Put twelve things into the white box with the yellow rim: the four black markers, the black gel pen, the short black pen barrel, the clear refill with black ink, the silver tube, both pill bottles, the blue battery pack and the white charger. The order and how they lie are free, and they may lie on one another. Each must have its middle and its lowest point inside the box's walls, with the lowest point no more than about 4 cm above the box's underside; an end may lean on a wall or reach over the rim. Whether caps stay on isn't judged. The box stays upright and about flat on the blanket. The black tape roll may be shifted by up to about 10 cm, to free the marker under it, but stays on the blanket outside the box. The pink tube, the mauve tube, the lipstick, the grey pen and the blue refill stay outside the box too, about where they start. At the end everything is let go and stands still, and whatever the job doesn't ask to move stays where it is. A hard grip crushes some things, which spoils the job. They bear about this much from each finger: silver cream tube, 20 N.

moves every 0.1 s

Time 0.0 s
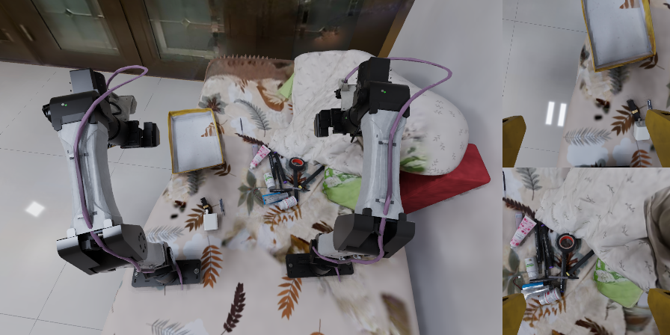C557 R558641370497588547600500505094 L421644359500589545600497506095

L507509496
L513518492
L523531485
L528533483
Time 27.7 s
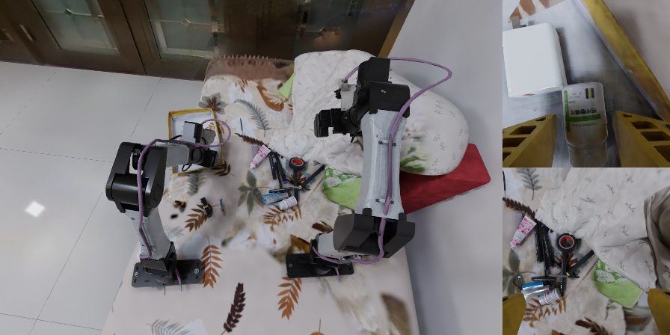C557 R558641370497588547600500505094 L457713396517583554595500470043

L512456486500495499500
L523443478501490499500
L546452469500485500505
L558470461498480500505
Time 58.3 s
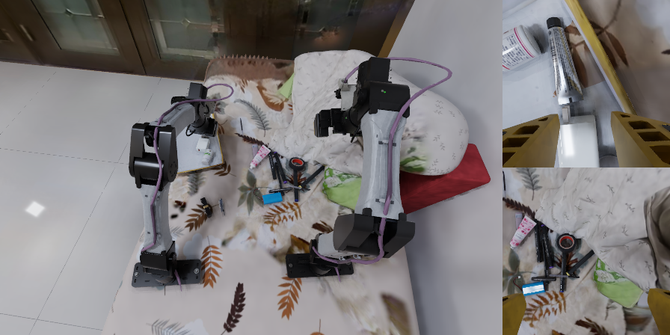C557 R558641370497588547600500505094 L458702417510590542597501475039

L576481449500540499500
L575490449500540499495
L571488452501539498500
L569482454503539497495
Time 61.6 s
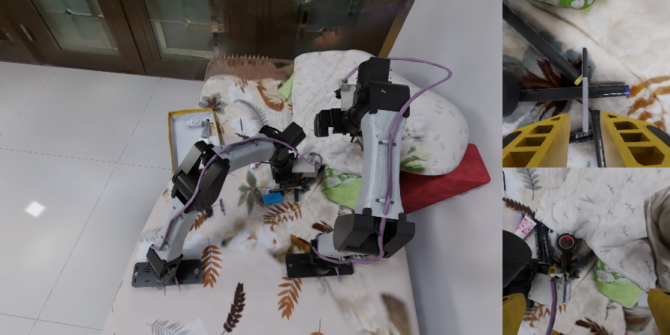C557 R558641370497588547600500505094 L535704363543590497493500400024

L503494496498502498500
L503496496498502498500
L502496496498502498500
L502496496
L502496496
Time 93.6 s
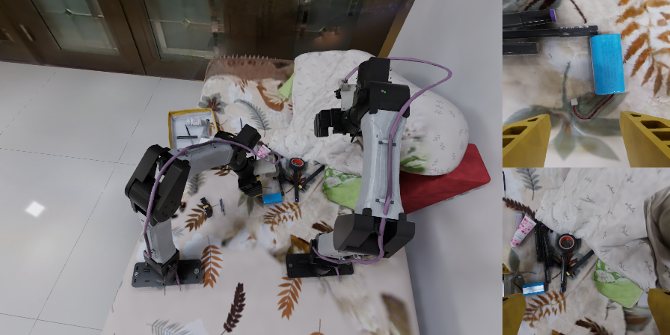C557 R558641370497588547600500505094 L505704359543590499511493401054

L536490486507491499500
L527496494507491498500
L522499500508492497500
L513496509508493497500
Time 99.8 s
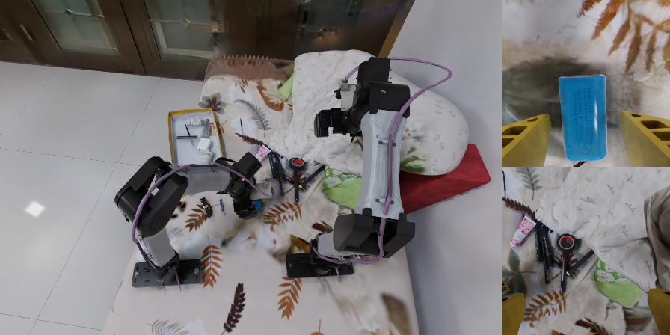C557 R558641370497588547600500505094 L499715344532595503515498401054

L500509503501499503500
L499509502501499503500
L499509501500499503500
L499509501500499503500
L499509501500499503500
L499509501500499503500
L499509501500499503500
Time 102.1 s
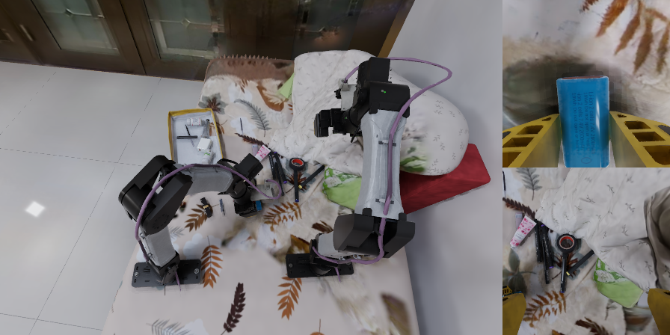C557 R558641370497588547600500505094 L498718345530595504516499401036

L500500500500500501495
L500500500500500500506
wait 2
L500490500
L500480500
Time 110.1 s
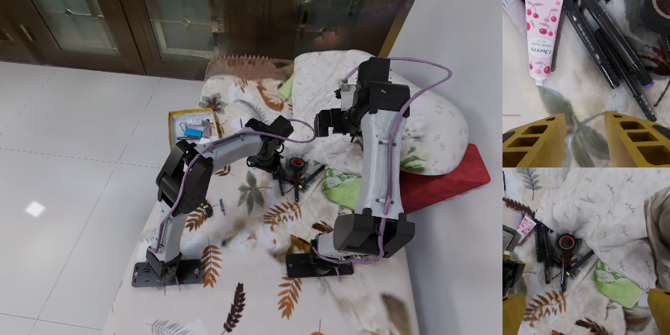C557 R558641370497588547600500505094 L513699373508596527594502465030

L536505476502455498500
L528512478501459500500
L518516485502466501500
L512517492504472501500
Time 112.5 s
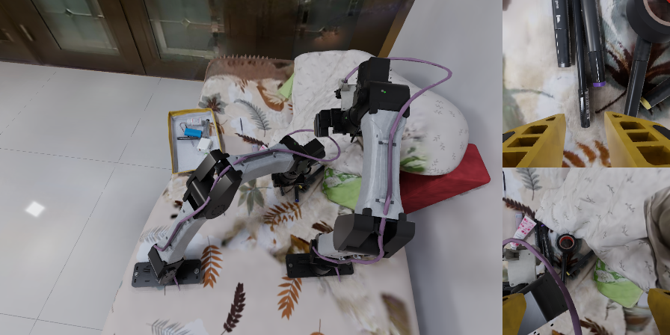C557 R558641370497588547600500505094 L527706364497596529599499511030

L498499502
hold
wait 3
L501508498
L502515496
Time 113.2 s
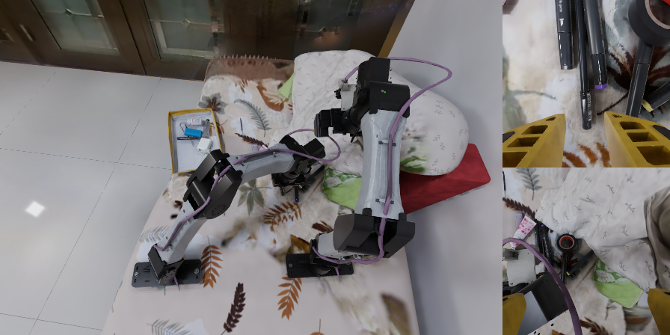C557 R558641370497588547600500505094 L526706364496595530599500512030

L501522496
L500527495
L499527496
L500524498
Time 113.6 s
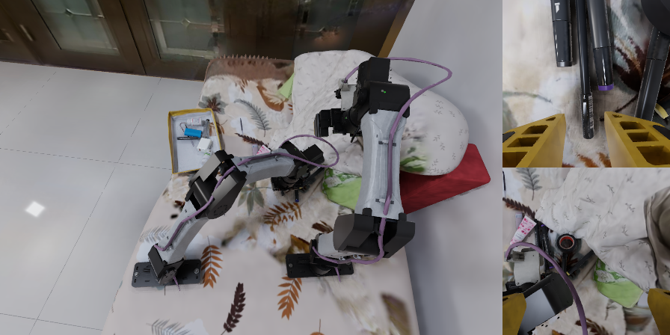C557 R558641370497588547600500505094 L526711364495595529599501512030

L501519499
L501517500
L500515499
L499514498
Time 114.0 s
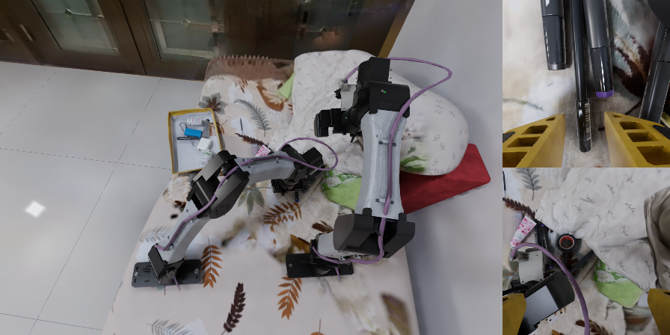C557 R558641370497588547600500505094 L527716364496595530599500512030

L498511498
L498509498
L498508497
L497507497
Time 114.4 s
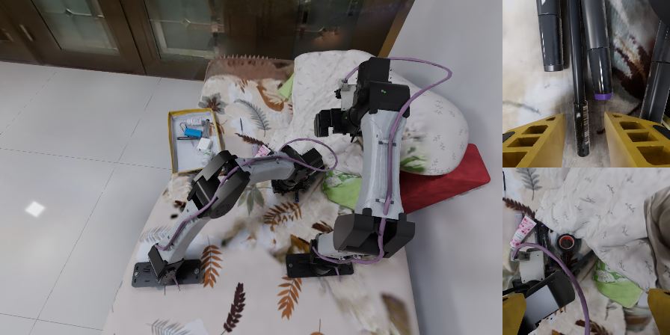C557 R558641370497588547600500505094 L527716364496595530599500512030

L497507497
L497508496
L497507496
L497507497
L497507496
L496507497
L497507496
L497507496
L497507497
L497507496
L497507496
L497507497
L497507497
L497507497
L497507497
L497507496
L497506497
L498504498
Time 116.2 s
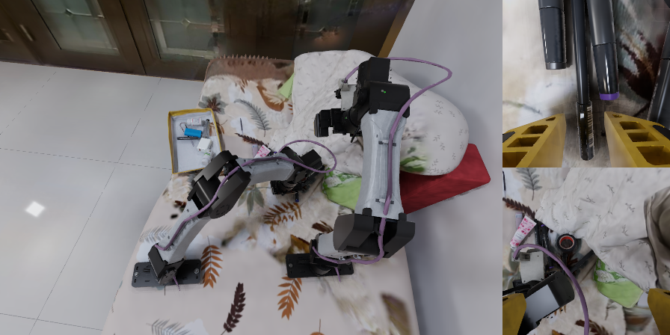C557 R558641370497588547600500505094 L526718364496595530599501512030

L500502499
L500502499
L499502498
L499502498500501500495
L499502498500501501495
L499501499500501501491
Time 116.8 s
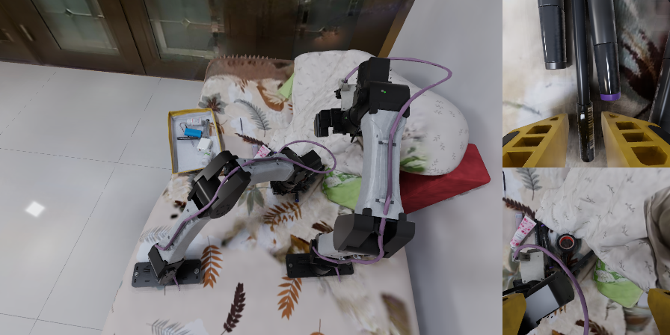C557 R558641370497588547600500505094 L526718364496595530599501512024

L500500499500501500491
L500500499500501500491
L500500499500501500492
L500500499500501500493
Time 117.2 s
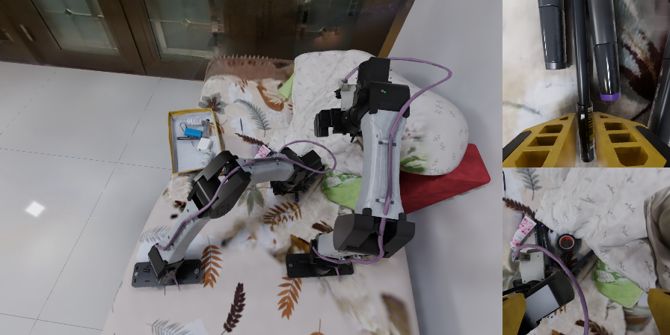C557 R558641370497588547600500505094 L526718364496595530599501512012

L500500499500501500495
L500500499500501500495
L500500499500501500495
L500500499500501500495
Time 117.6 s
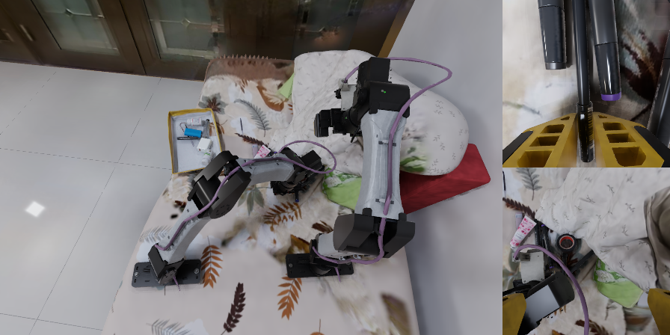C557 R558641370497588547600500505094 L526718364495595530599501512011

L500500499500500500506
hold
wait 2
L500489499
L500479499
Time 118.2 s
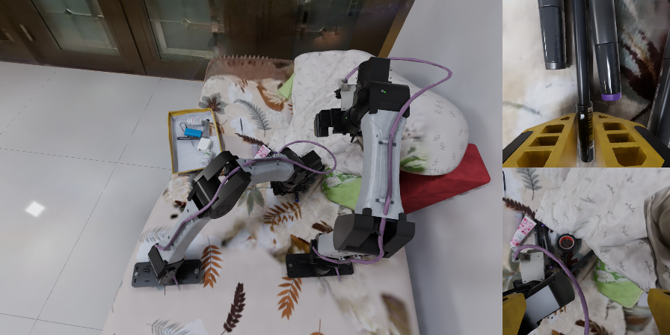C557 R558641370497588547600500505094 L526718364495595530599501512011

L499460500
L499441501500499499500
L479435509501496498500
L457436515502493497500
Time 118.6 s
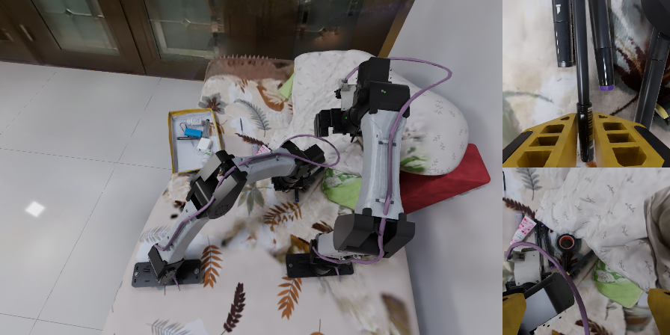C557 R558641370497588547600500505094 L524709364494595530599502513011

L432451520501492498500
L417469526501491499500
L415483526500492499500
L422488526501493498500
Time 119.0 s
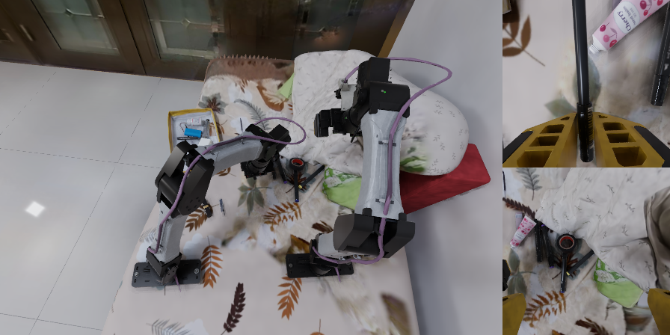C557 R558641370497588547600500505094 L496702371487595527596506526011

L431486527503495496500
L435483528505496494500
L439482528505497494500
L441483527505497495500
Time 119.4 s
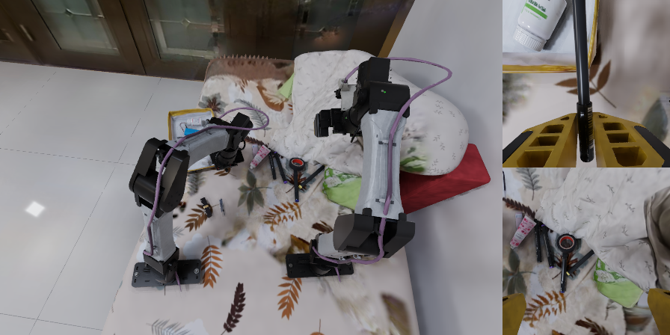C557 R558641370497588547600500505094 L472702379485596525593506535011

L446484526505498495500
L448486523504499496500
L452486521504499496500
L454485521505499496500
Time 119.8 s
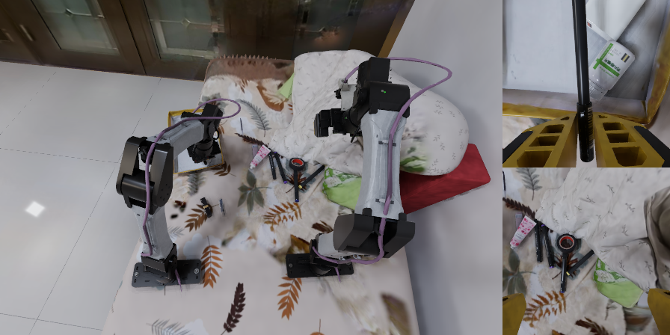C557 R558641370497588547600500505094 L453702386484596524591505541011

L460490520505499496500
L465495520505500497500
L476505518505500497500
L484516516504500497500
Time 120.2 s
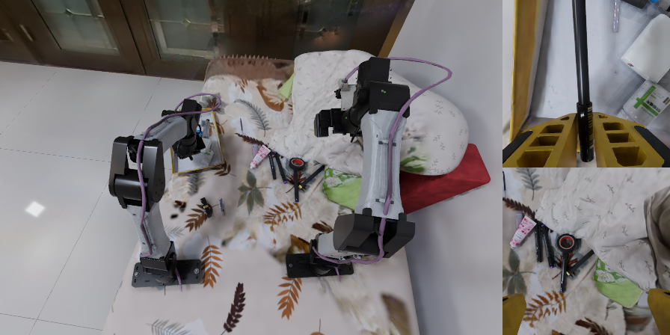C557 R558641370497588547600500505094 L442702390483595526589504545011

L493524512503500497500
L498528510502500497500
L500522510503500497500
L500516512504500497500
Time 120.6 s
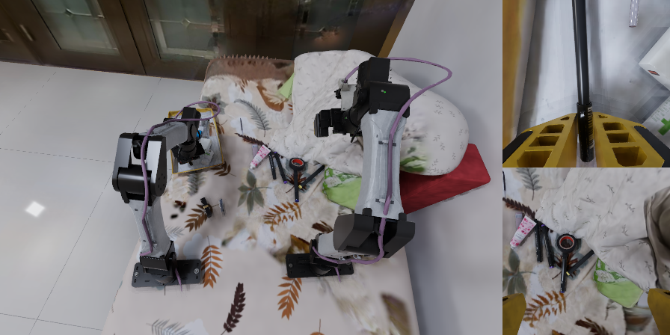C557 R558641370497588547600500505094 L440712391483596524589504545011

L500510512505500497500
L500508511504500497500
L500504509503500497500
L500501508503501498500
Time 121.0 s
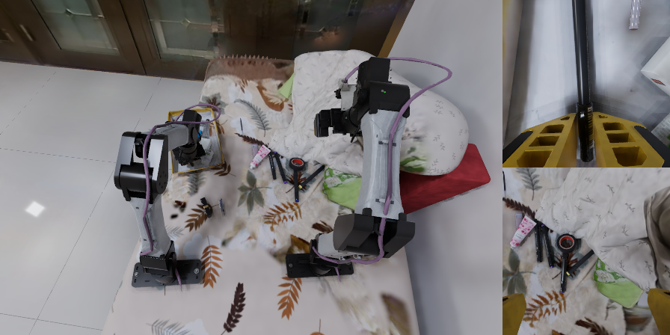C557 R558641370497588547600500505094 L440715392484595526589503545011

L500499506502500498500
L499498505502500498500
L499498505502500498500
L499498505502500498500
L499498505
L499498505
L499498504
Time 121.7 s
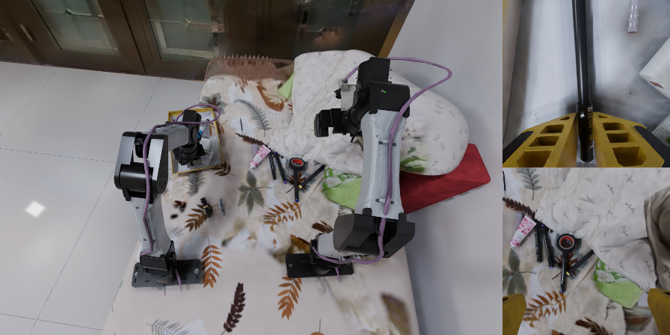C557 R558641370497588547600500505094 L440715393484595527589503545011

L500498504
L500498504
L501498504
L501499503
L501499503
L500499503
L501499503
L501499503
L501498503
L500499503
L501498503
L501498503
L501498503
L501498503
L500498503
L500498503
L500498503
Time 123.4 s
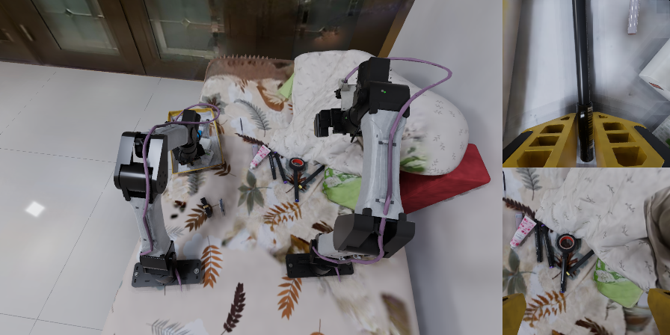C557 R558641370497588547600500505094 L440715393485595527589502545011

L500498503
L500498503
L500498503
L500498503
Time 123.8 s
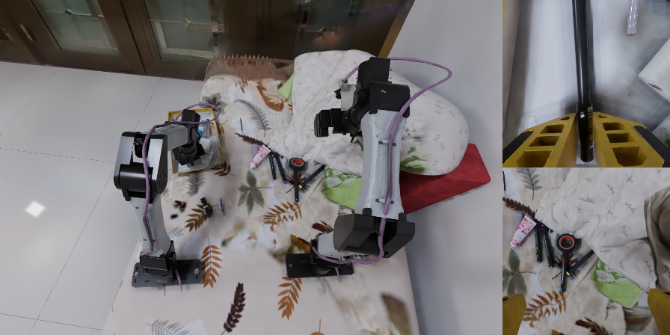C557 R558641370497588547600500505094 L440715393485595527589501545011

L500498502
L500498502
L500498502501500500514
L500498502501500500512
L500498502500500500507
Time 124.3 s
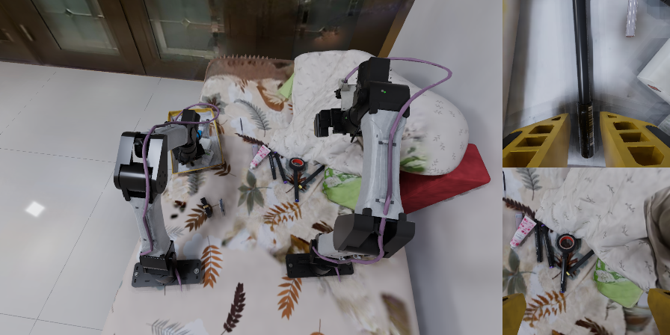C557 R558641370497588547600500505094 L440715393485595528589501545023

hold
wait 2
L501487499
L502474497
L511459495501502499500
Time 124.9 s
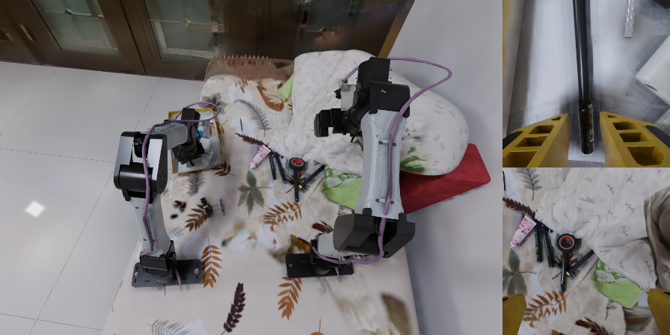C557 R558641370497588547600500505094 L440713393485595526589501545023

L520446492502505497500
L543448492504507496500
L565458492504510495500
L580476490502510494500
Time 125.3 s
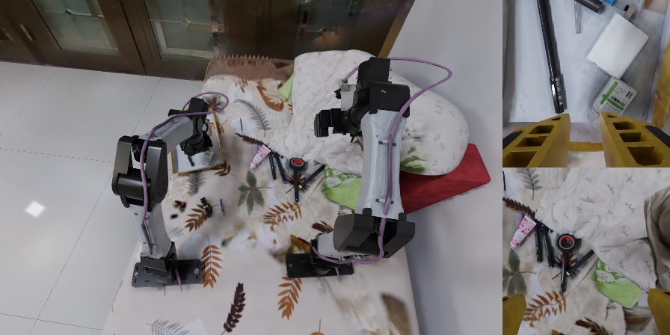C557 R558641370497588547600500505094 L449701393490595531592498538023

L582489488501509494500
L578493490501507493504
L576496494501506494500
L577500495500506494500
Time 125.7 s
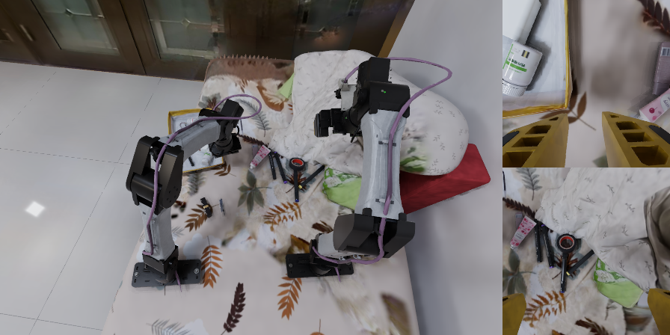C557 R558641370497588547600500505094 L479698390501594533597491524026

L577501494499506494500
L574502493499506494500
L570501493499505494500
L560507494499504495500
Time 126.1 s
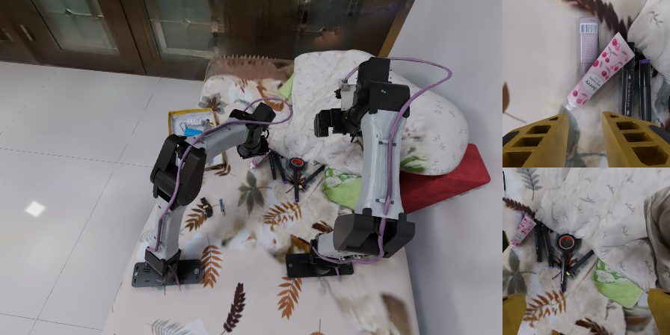C557 R558641370497588547600500505094 L501698389509594533598486515026

L552512494499504496500
L539519494499503497500
L532522495499502498500
L521514498
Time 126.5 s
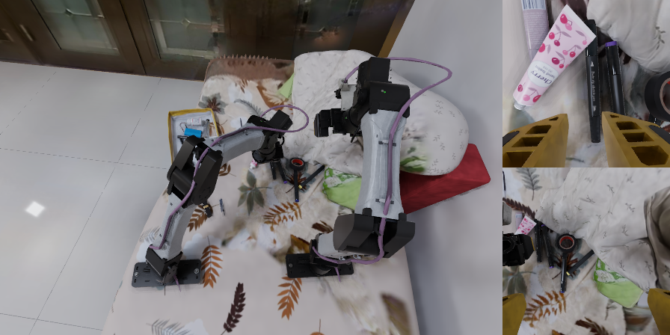C557 R558641370497588547600500505094 L515704386512594531598484510026

L514505501
L509498502502499497500
L508495502502499497500
L507496501
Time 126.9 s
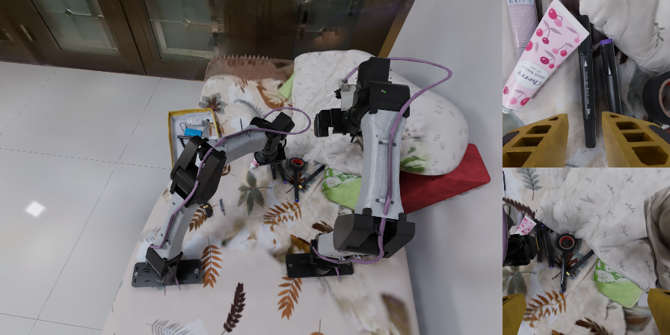C557 R558641370497588547600500505094 L517706386513594531598483509026

L506496501
L506496500
L506496501
L506496500
L506496500
L505496500
L505497500
L505497500
L505497500
L505497500
L505497500
L505497500
L505497500
L505497500
L505497500
L505497500
L504497500
